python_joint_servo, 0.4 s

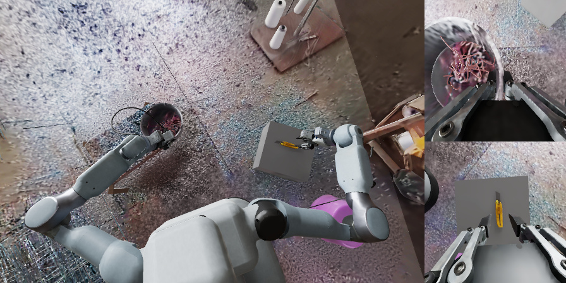R joints -132 28 89 85 13 -2 -74, 207 -608 311, 21 27 -94, 79 -61 0, 42. L joints -17 -43 70 -105 -52 42 23, 451 19 344, 16 -46 -87, -98 -18 -9, 10. Camera 158 -92 1418, 19 -7 -98, -35 -94 0
right.servo_j([-2.305, 0.488, 1.546, 1.483, 0.233, -0.031, -1.289])
right.gripper.move(0.042)
left.servo_j([-0.305, -0.752, 1.215, -1.839, -0.910, 0.738, 0.399])
left.gripper.move(0.010)

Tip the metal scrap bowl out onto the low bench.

left.servo_j([-0.355, -0.670, 1.283, -1.887, -1.310, 0.717, -0.005])
left.gripper.move(0.000)
